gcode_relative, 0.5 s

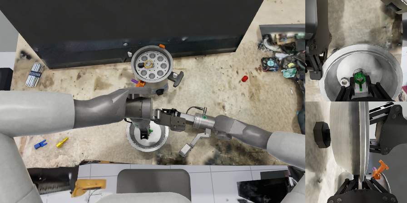R 390 -17 65, 26 97 0, 1 0 100, 5. L 320 21 60, -2 -9 -100, -100 8 2, 23. Camera 146 0 849, 34 0 -94, 0 -100 0

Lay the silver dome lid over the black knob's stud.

T1 G91 G1 X0.0 Y0.0 Z0.0 A0.0 B0.0 C0.0 S0.0
T2 G91 G1 X0.7 Y0.4 Z-0.5 A4.6 B-0.1 C-0.4 S0.0
